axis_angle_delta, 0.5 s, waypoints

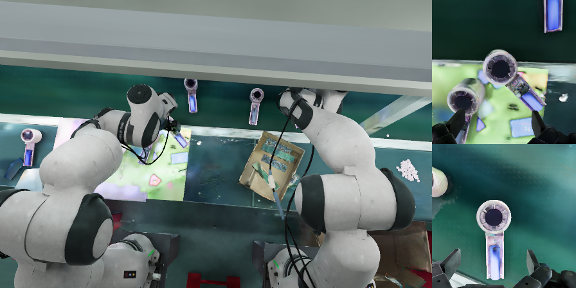R 648 -312 93, 20 6 -98, 40 -92 2, 89. L 479 244 109, -1 -1 -100, 2 -100 1, 89. Camera 170 4 1181, 25 2 -97, 8 -100 0

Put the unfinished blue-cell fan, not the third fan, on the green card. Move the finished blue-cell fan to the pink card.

right position: 1.0 0.2 0.5; rotation: 0.90 0.25 0.36 1.3
left position: 0.2 -0.2 0.3; rotation: 0.71 -0.59 0.39 0.8
